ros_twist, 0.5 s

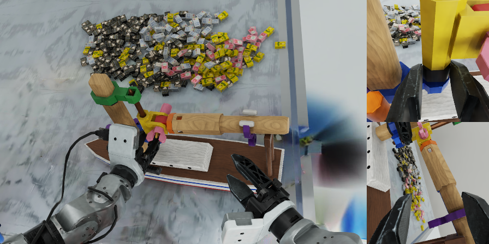R 273 -123 162, 72 70 1, 23 -26 94, 49. L 366 49 120, 94 -19 -28, -20 -98 0, 23. Camera 0 -198 717, 53 25 -81, 14 -97 -21

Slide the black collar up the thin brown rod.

right_twist: {linear: {x: 0.000, y: 0.000, z: 0.000}, angular: {x: 0.00, y: 0.00, z: 0.00}}
right_gripper: {position: 0.050}
left_twist: {linear: {x: -0.001, y: 0.002, z: -0.007}, angular: {x: 0.02, y: 0.03, z: 0.01}}
left_gripper: {position: 0.000}
